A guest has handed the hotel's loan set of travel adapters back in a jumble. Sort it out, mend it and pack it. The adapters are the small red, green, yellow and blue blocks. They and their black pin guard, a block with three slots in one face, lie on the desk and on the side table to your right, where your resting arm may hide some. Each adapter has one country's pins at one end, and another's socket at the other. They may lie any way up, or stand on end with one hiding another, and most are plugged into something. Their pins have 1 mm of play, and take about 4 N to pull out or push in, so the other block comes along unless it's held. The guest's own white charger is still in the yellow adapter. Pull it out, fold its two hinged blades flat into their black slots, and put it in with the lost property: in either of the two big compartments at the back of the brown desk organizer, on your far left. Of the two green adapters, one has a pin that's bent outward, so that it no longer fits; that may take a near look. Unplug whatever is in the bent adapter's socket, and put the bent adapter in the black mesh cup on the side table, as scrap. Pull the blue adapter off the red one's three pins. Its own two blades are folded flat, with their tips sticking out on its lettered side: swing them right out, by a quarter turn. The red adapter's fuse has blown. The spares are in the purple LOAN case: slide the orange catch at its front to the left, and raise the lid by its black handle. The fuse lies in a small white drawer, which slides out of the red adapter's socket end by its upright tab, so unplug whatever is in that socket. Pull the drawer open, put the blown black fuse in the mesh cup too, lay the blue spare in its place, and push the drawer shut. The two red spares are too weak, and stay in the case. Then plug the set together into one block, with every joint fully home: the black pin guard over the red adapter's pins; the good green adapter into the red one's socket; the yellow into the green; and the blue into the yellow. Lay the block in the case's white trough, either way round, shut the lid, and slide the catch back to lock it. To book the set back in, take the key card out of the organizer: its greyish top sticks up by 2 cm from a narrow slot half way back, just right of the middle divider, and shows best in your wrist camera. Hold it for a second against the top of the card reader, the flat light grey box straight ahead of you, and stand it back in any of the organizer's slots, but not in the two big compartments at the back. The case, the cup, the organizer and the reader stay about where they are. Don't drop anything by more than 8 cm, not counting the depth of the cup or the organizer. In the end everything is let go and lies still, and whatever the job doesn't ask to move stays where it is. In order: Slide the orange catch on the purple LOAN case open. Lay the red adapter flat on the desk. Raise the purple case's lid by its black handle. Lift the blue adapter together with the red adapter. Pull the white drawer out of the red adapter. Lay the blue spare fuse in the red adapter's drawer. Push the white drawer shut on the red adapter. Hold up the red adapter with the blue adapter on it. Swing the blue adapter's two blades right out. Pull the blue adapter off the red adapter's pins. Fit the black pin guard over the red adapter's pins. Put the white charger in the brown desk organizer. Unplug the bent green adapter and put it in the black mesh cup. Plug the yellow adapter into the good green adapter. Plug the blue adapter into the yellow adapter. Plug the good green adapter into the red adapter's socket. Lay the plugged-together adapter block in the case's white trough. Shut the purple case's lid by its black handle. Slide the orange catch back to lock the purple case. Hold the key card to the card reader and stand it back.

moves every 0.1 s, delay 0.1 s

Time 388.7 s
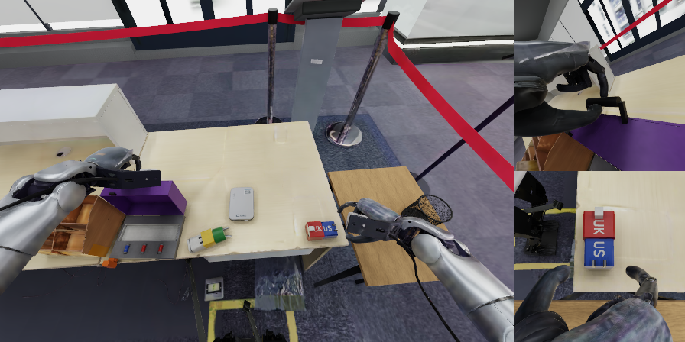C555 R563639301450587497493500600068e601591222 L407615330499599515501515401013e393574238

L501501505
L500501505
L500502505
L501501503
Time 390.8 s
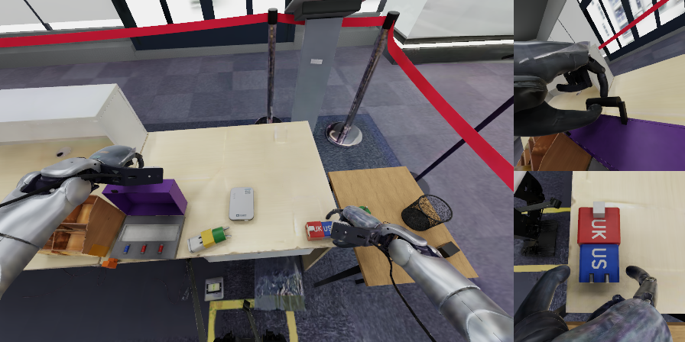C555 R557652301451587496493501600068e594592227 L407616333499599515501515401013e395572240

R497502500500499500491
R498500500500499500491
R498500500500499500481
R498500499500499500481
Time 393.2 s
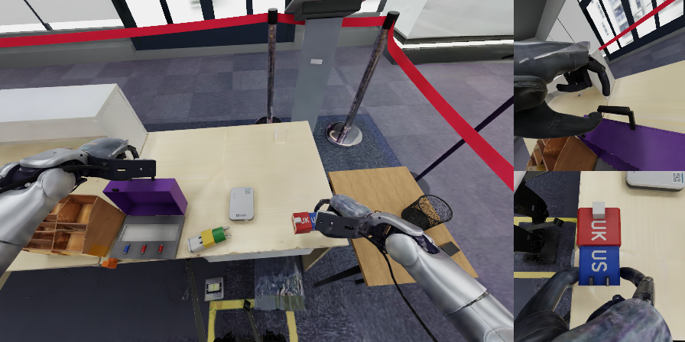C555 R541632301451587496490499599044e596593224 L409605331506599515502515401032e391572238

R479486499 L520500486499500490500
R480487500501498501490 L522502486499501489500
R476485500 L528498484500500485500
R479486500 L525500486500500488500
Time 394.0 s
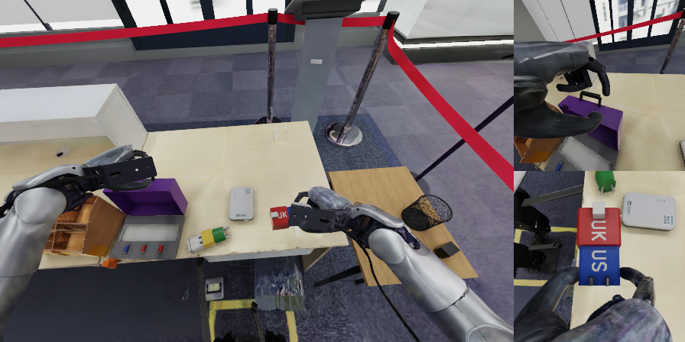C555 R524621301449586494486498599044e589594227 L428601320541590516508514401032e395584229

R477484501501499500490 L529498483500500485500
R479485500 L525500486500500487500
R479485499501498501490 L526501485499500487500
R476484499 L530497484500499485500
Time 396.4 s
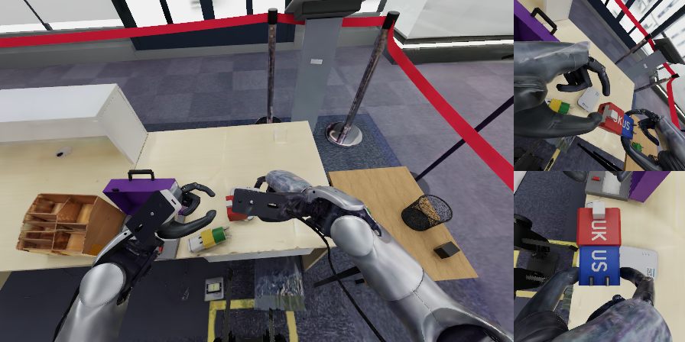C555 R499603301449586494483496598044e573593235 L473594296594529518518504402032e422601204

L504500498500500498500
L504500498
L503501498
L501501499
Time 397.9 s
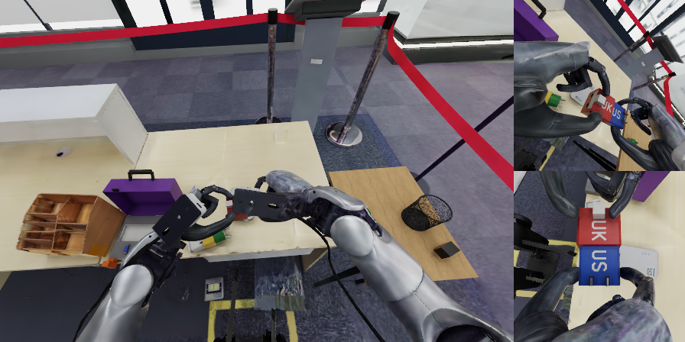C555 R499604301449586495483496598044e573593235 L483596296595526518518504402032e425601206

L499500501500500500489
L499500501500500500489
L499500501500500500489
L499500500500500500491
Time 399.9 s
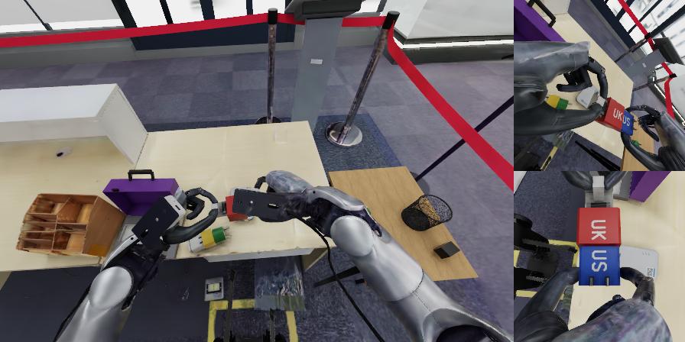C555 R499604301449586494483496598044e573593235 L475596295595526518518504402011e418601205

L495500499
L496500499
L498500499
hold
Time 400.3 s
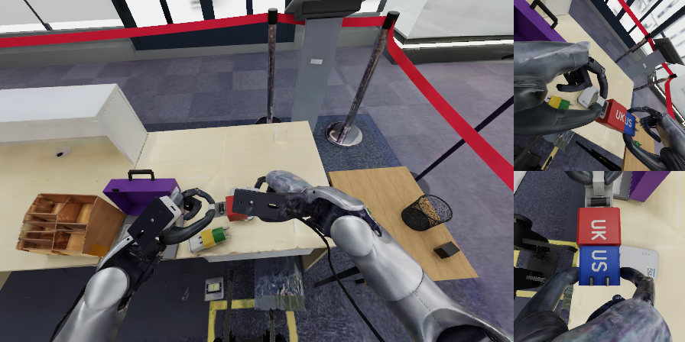C555 R499604301449586494483496598044e573593235 L473596294595526518518504402011e417601204

hold
hold
L500500500500500500522
L500500500500500500522
L500500500500500500512
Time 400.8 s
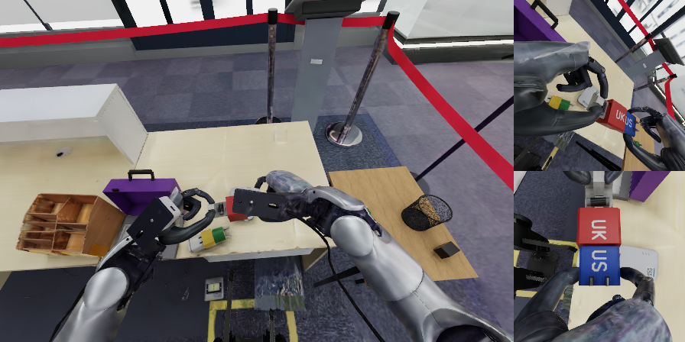C555 R499604301449586495483496598044e573593235 L473596294595526518518504402024e417601204

hold
hold
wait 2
L485498497500500502500
L470497495500500503500
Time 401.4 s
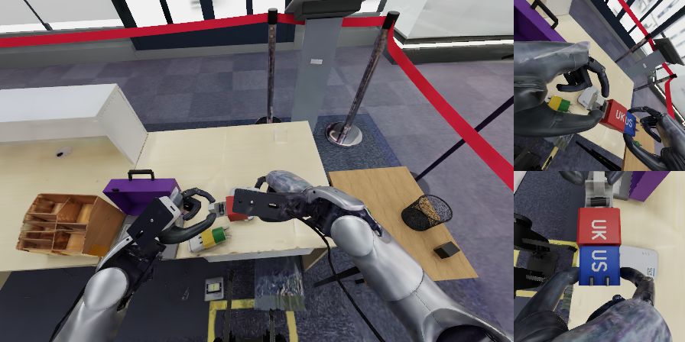C555 R499604301449586495483496598044e573593235 L472595294595526518518504402025e415601204

L473499496500500503500
R515502499499503498490 L481508497499500507500
R529503498499507496490 L482513497499501511500
R537505497499508495490 L479515498499501512500
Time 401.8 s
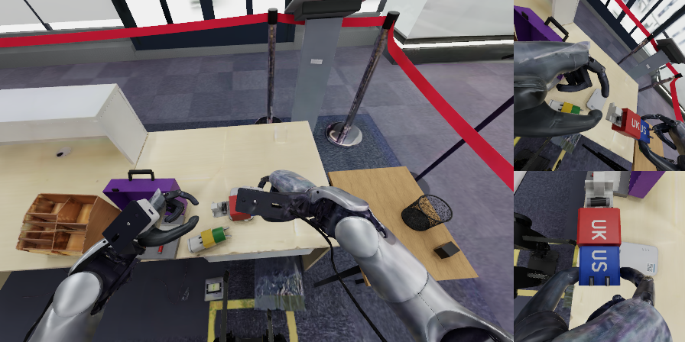C555 R505604301451587497488497599044e575594233 L462597292592535517516505401025e408600202

R523504497499505497490 L485509499499500508500
R524503498499505497490e504507487 L486509499499500508506
R530503497499507496490e505508483 L483512498499501511506
R535504496499509496490 L479515499499500513500
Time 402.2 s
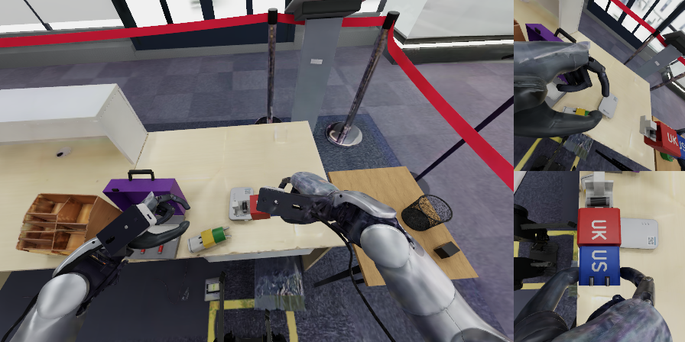C555 R515604300455589500495498600044e579595229 L457601291588545516515505401028e403599201

R522504496499505497490 L485509500499500508500
R523504497499505496490 L486508499499500508500
R531503497499507495490e501506485 L483511499499501510500
R537504497499509495490e500507482 L480514499499501512500
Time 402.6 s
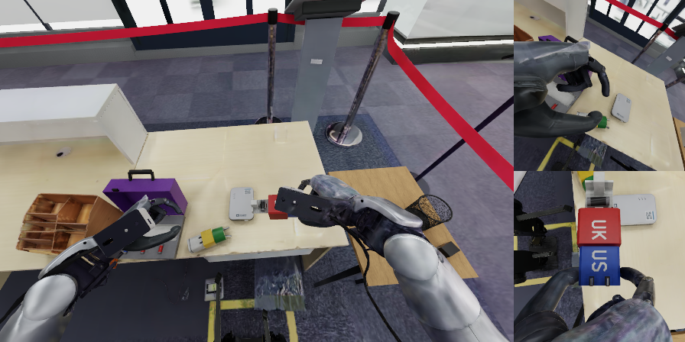C555 R527605300461592503505499600044e583597225 L450606291581557514514505401029e398597201

R520503496499506498490 L486509500499500508500
R521503497499505497490 L486509500499500508506
R531503497499507496490 L483512499499501511506
R537504497499509495490e497506486 L479514499499501513500
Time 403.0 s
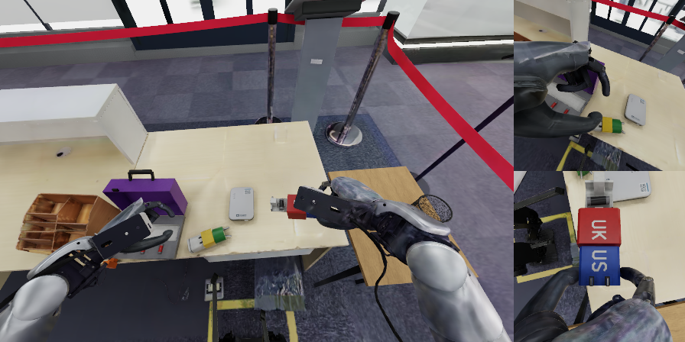C555 R540606299467594507517499599044e583599219 L443611290571569512512505401033e392595201

R523504497499505497490e487507489 L486509500499500508500
R519503497499505498490 L486509499499500508500
R528503497499507496490 L483513498499501511500
R536503497499509495490 L479514499499501512500
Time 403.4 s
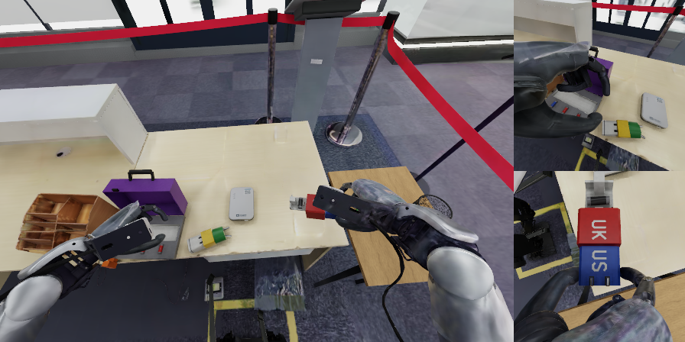C555 R551607299473596509526499596044e582600215 L437615289561579510510505401033e388592201

R523503497499505497490e492503494 L486509500499500508500
R522503497499505497490e488504494 L486509500499500508505
R526503497499507497490 L483512499499501510505
R535503497499508495490 L479514499499501512500
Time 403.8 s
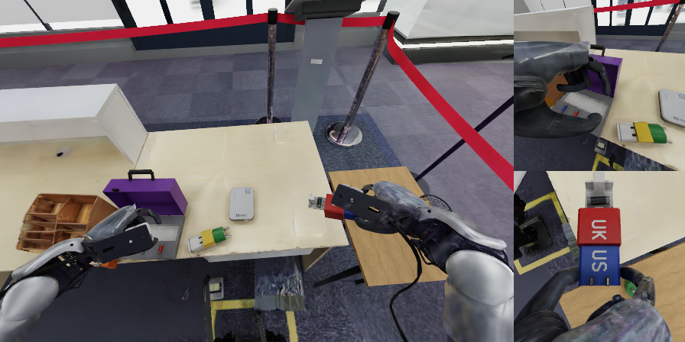C555 R563608298479597510536498593044e582601213 L431620288550586509508505400036e385590201

R523502497499505496490 L486509500499500508500
R523502498499506496490e492502498 L486508500499500508500
R530503497499508496490e491502498 L482512499499501511500
R533503497499509497490 L479514499499500512500
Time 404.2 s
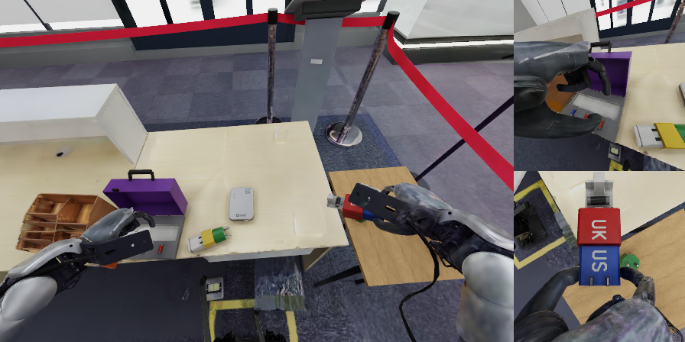C555 R575609298487598511545496589044e583601212 L424624288538592507507504400036e382588201

R521503498499505497490 L486508500499500508500
R524503498499505496490 L486509499499500508506
R531503497499507495490e499500499 L482512499499501511506
R537503497499509495490e498500500 L479514499499501512500
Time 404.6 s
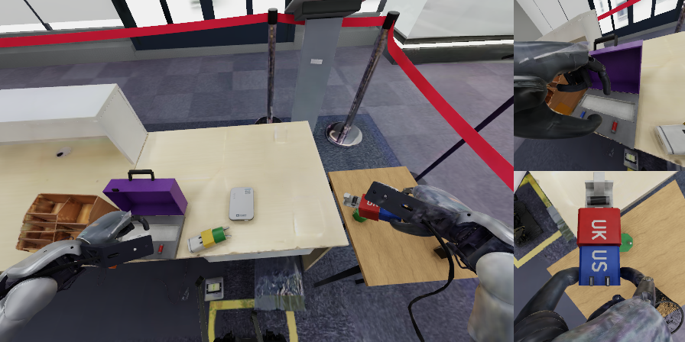C555 R587610297494599511553494585044e584601211 L418629287525597505505504400039e380587202

R519503498499505498490 L486508501499500507500
R522502499499505497490 L486508500499500507500
R531502498499507496490 L483512499499500511500
R537502498499509495490e505499502 L479514499499500512500
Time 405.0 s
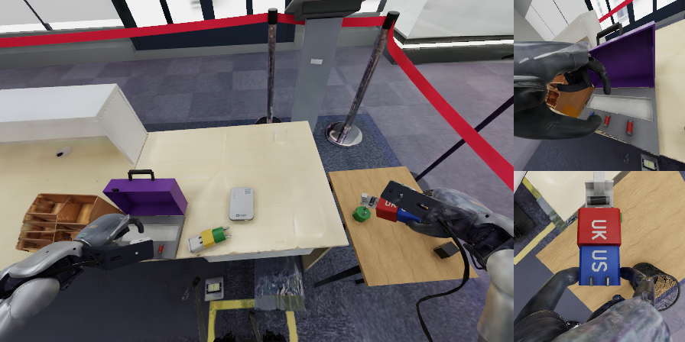C555 R598611296499599510561493579044e584601211 L412634286512599503504503400039e379585202

R523502498499506496490e498500502 L487508500499501507500
R521502499500505497490 L486508500499501508500
R529502499499507496490 L482511499499501511500
R537502497499509495490 L479513499499500512500
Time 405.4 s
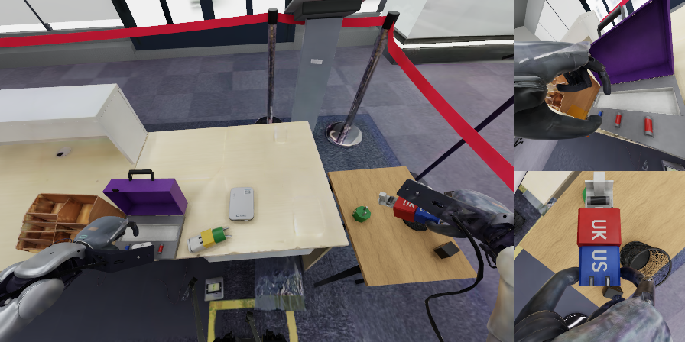C555 R609612296506599508568490573044e586600211 L405638285498600501502501400039e378584203

R523501499500505497490 L486508500500500507500
R523502498499505496490 L487508500500500507500
R531502498499507495490e502498506 L483511500499500511500
R537502498499509495490e503497507 L480513499499500512500
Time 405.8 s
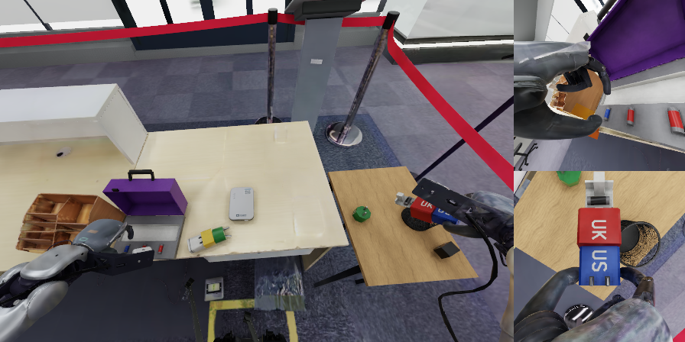C555 R622613295514599507574485566044e589599212 L399643285485599500502500400039e377584203

R521501500500506498490 L487508500499500507500
R523501499499506497490 L495502501
R531501498499507495490 L499499502
R537501497499509494490
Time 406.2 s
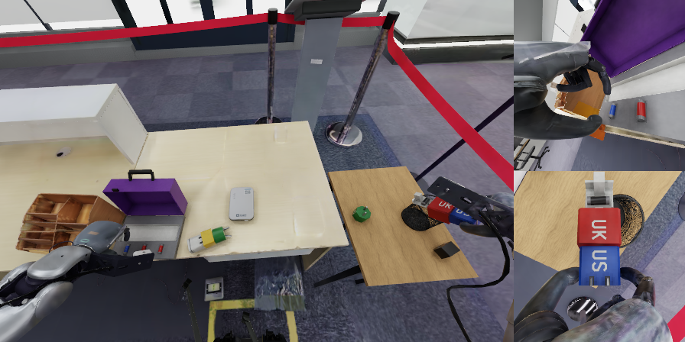C555 R630614295518598505578483560044e591598214 L396644284479598499502499400039e377584204

R524501498499506497490
R513498502497498494490
R510495506494493490490
R507494507492490488490
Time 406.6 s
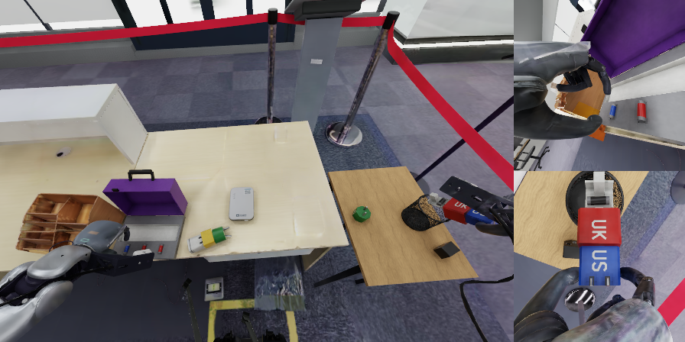C555 R640614295528596500577477559044e597596215 L396644285479598499502499400039e377583204

R503493508491489487490
R501493508491488487490
R501493508491488488490
R501494508491488487490e527482500
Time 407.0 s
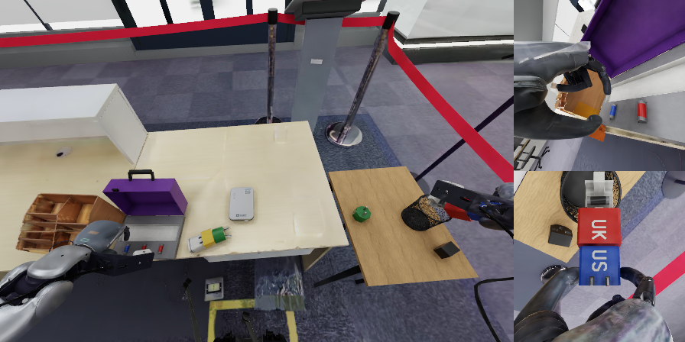C555 R640611299545589495562473574044e605591215 L396644285479598499502499400039e377583204

R500494509491488487490e528480501
R501493508491489486490
R499493509492489487490
R497495509491488488490
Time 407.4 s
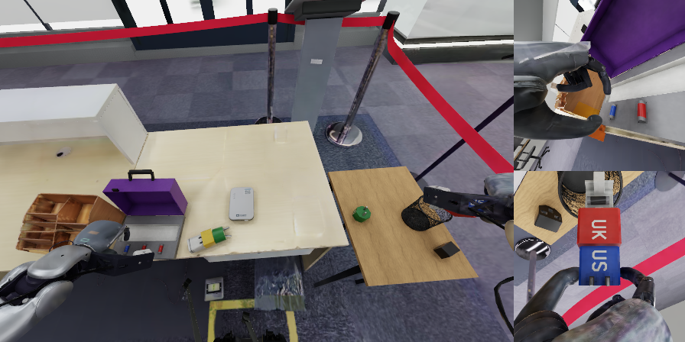C555 R639609303561579494543474586044e613584217 L396644285479598499502499400039e377583204

R497496509491488487490e519478507
R498496509492489488490e518478508
R500495507493491489490
R499496506495493491490
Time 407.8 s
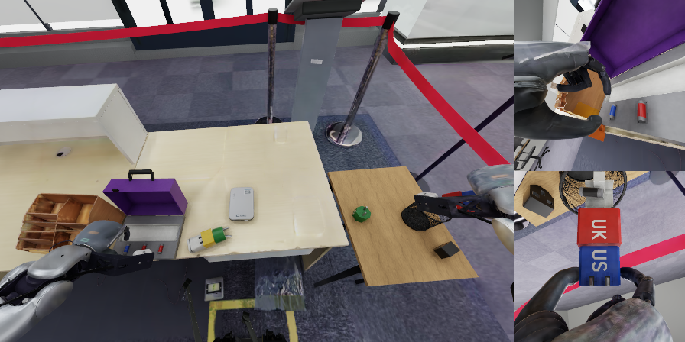C555 R637608306574567496524479595044e618578219 L396644285479598499502499400039e377583204

R499498503497497496490
R500499502498497497490e507489504
R499499503497496495490e509487504
R500498503496495493490
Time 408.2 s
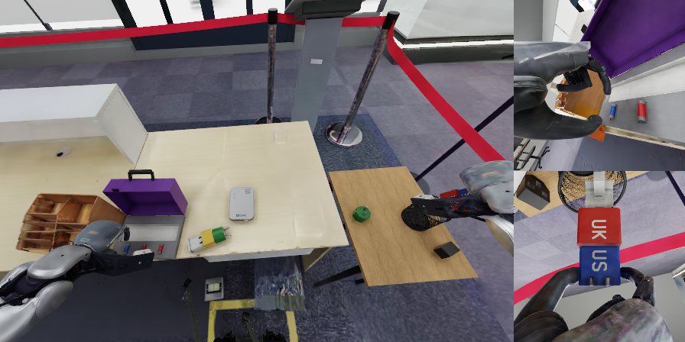C555 R636608307578562498517482597044e620575221 L396644285479598499502499400039e377583204

R499498504496495494490
R499499503497496495490
R500498501499498497490
Re503494501
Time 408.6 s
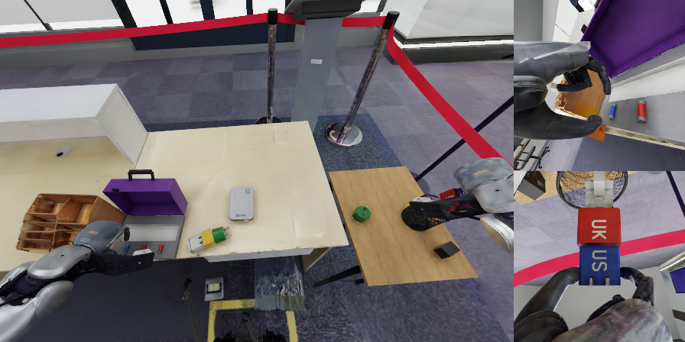C555 R635608309582558500511484598044e621572223 L396644285479598499502499400039e377583204

Re503495501
hold
hold
hold
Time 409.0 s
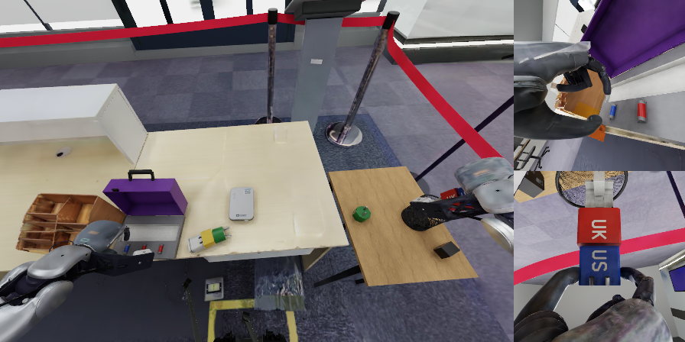C555 R635607309582557501510484598044e622571223 L396644285479598499502499400039e377584204

hold
L498507500
L497513500500501500500
L498513500
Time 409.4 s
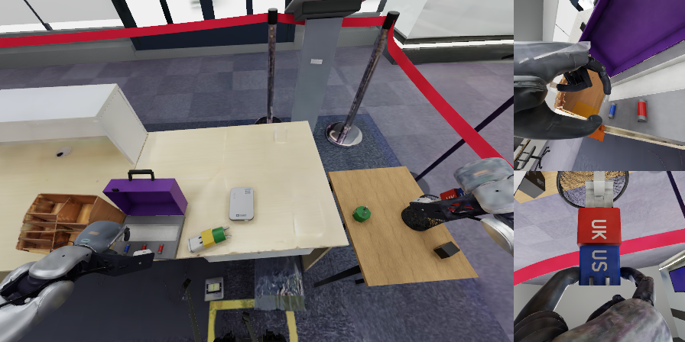C555 R635608309582557500510485598044e622571223 L395647285478598499501499400039e378584205

L499509501
L500507501
L500506501
L500505500
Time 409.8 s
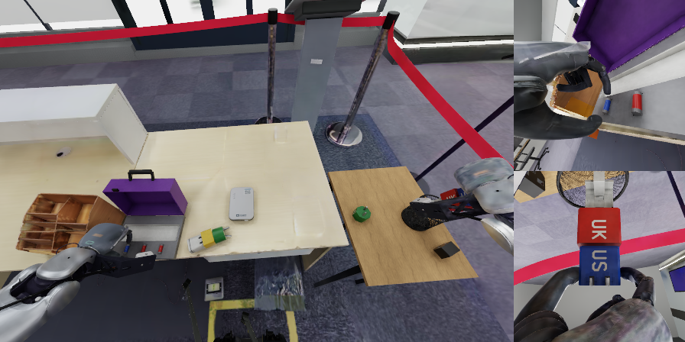C555 R635608309582557500510485598044e622571223 L394651285478598499501499400039e379585205

L500505500
L500505500
L500505501
L500503501
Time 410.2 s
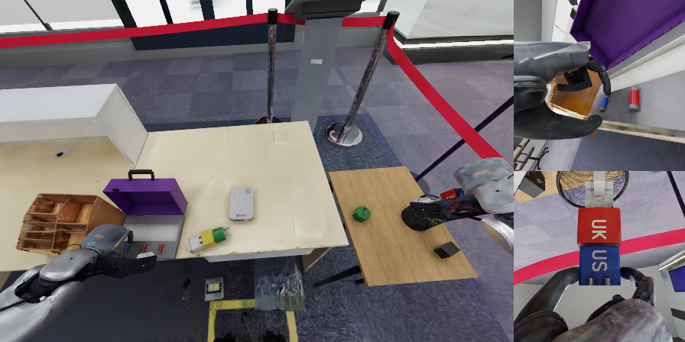C555 R635608309582557500510485598044e622571223 L394652285478598500501500400040e380585206

L500503499500501500495
L500503498500501500495
L500503497499500500493
L500503497499500500493
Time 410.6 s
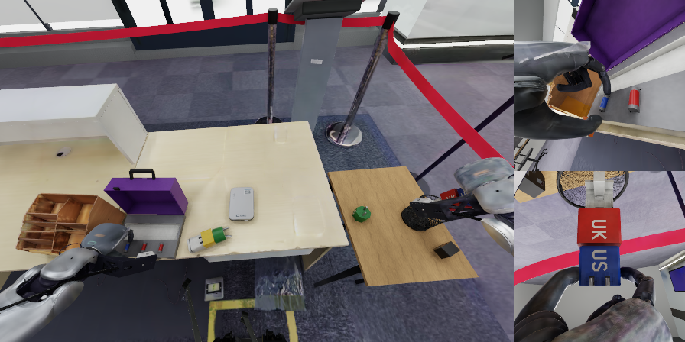C555 R635608309582557500510485598044e622571223 L394652286478598501500501400037e380585206

L501502497499500500493
L501502497499500500493
L501502498499500500493
L500501498500500500493
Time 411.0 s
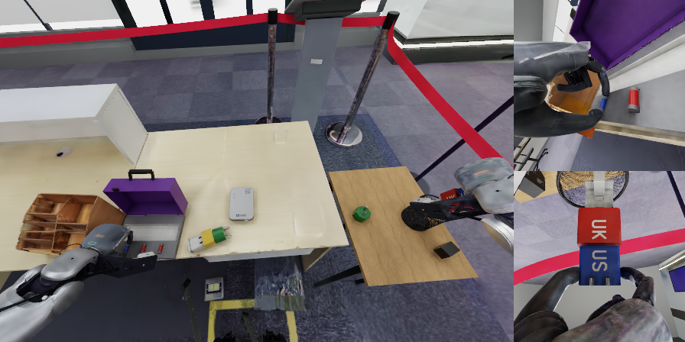C555 R635608309582557500510485598044e622571223 L394653285478598500501500400025e380585206

L500501498500500500493
L500501498499500500495
L500501499499500500495
L500501499499500500507
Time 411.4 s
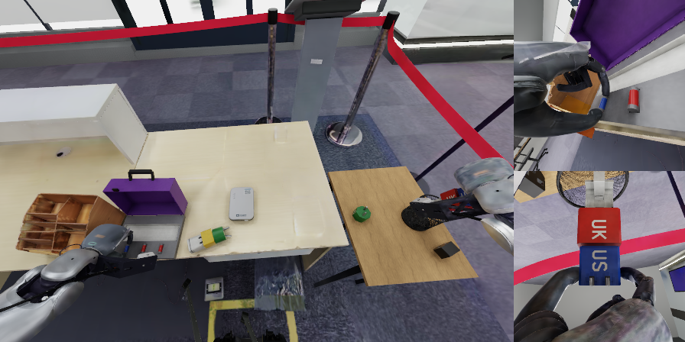C555 R635608309582557500510485598044e622571223 L394653285478598500501500400025e380585206

hold
hold
hold
R501496496503505505490 L500488499
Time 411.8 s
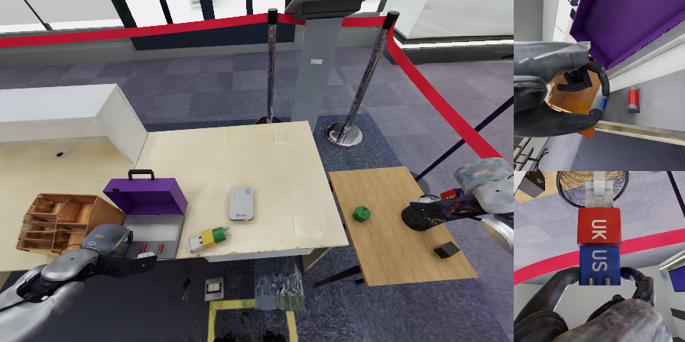C555 R635608309582557500510485598044e622571222 L394653285478598500501500400025e379585205

R503492492507510510490 L500476499
R502492491508511512490 L504470503502500498500
R500494490507510511490 L509472503502500496500
R487494491505507512490 L520478503501500493500
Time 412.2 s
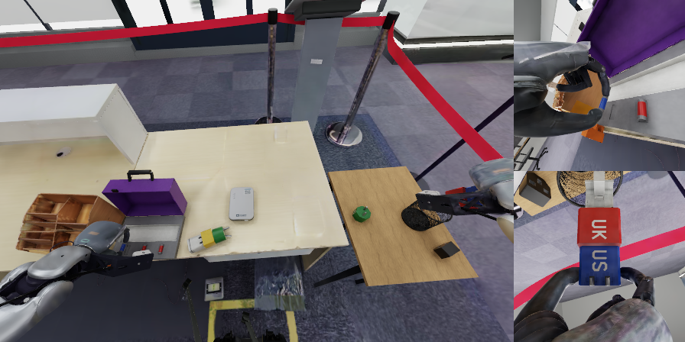C555 R636603305572569495528477593044e622573220 L397643285482598499501499400025e377584204

R475495493504504514490 L528482504501499490500
R481498497503501509490 L521490504501500493500
R479500498501498507490 L517492503502500495500
R470499498500497509490e486515501 L519490503501499494500
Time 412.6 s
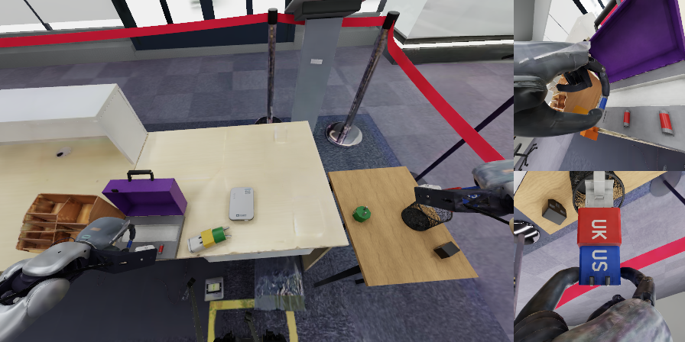C555 R629602303562578496533478592044e620577219 L404639285491600499501499400025e378584204

R463498499500496510490e482518503 L523488504501499492500
R475501499500497507490 L515492504502500495500
R476501499500497507490 L514492503502500495500
R470500498500497509490 L519490503501500493500
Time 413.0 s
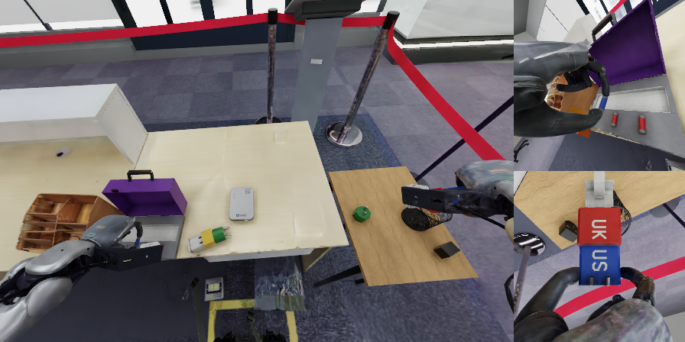C555 R617601302553585498531483593044e614582219 L412636286500600500502500400025e380586205

R463500499500496510490 L523488504501499492500
R477500500500497506490 L514491504501499495500
R476500500501497507490 L515491504501500495500
R469500499501497509490 L519489504502500494500
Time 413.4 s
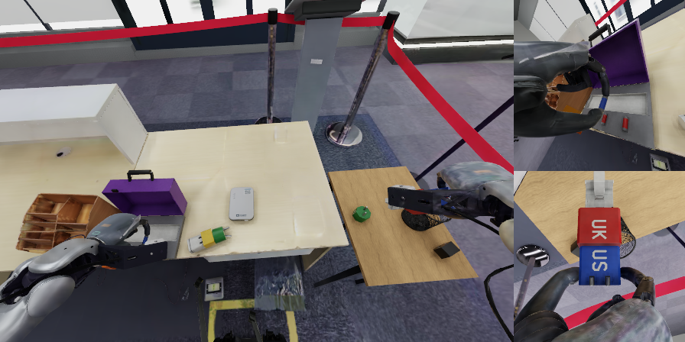C555 R606601302544590500529486595044e610585221 L418633287508600500502500400025e382587205

R462502499500496510490 L523487505502499492500
R476501500500497506490 L514491504501499495500
R476500500500497507490 L515492503501500495500
R469501499500497509490e477513503 L519489504502500493500
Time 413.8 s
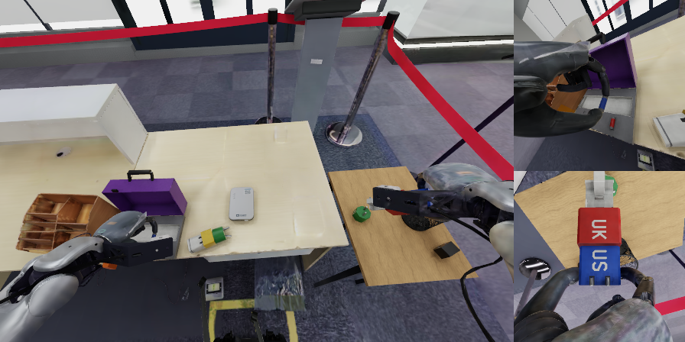C555 R594601301534594502525489596044e603590222 L426630287517599501503500400025e385589206

R463502499501496511490e472514503 L523487505502499492500
R475502499500497507490 L514490504501499495500
R476503499500497506490 L515490503501500495500
R469503499500497509490 L518489505502499494500
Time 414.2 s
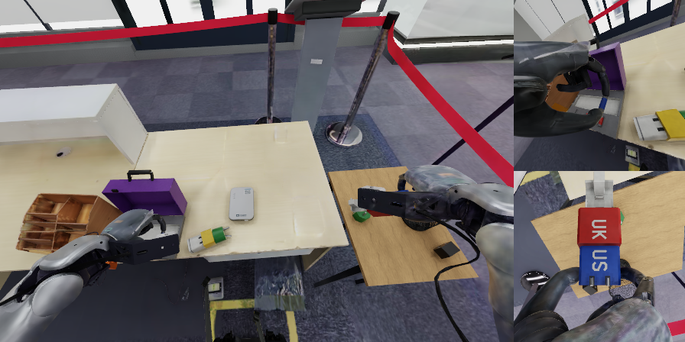C555 R582602301523597503522491597044e595594223 L433627288525597501503500400025e389592206

R462504498500496511490 L523487505502499492500e518509501
R476503499500497507490 L515490504501499494500e514508500
R476504499500497506490 L517492501501500494500
R468505498500496508490 L519490503501500493500
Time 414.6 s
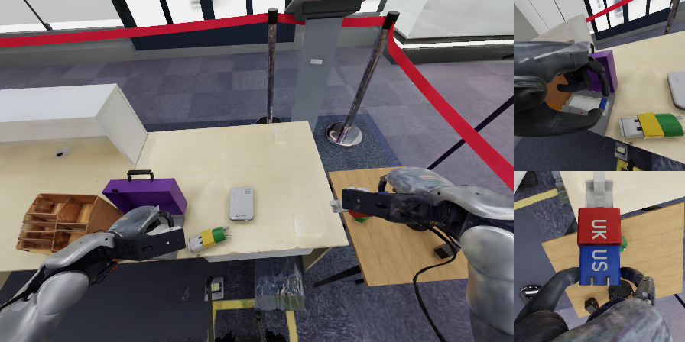C555 R572603300513599504519493598044e589596223 L439624289532595502504501400025e393594207

R462506497499495511490 L523488504501499492500
R476504498500497507490 L514491504501499495500
R476505499500498507490 L515490504502499495500
R469507498500497508490 L518488505502499494500e518506500
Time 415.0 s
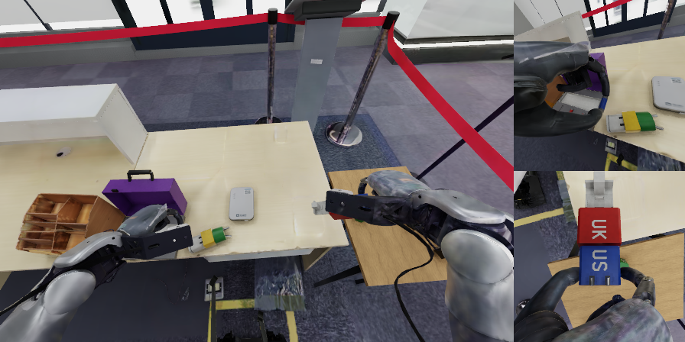C555 R560604300502600505515495599044e583598222 L447622289540592503505501400025e398595207

R462508497499495510490 L523486504502499492500e522507501
R475506498499497507490 L517491502501500494500
R476505498499497507490 L515492502501500494500
R469507498500496508490 L518490504501499493500
